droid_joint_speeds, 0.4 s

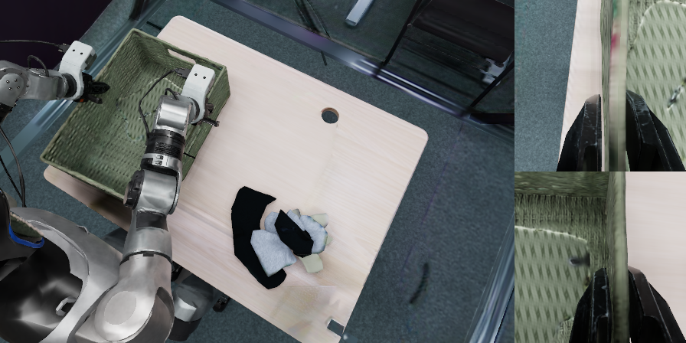R joints -83 24 -39 59 -10 55 -27, 409 49 86, 57 6 -82, 11 -99 0, 9. L joints -29 68 -5 5 -85 67 24, 328 297 94, 57 4 -82, 9 -100 1, 11. Camera 123 -249 762, 28 16 -94, 49 -87 0

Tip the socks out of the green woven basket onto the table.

[0.00, -0.04, -0.01, 0.14, 0.00, -0.12, 0.01, 1.00, 0.03, -0.03, -0.03, 0.01, 0.06, -0.06, -0.04, 1.00]
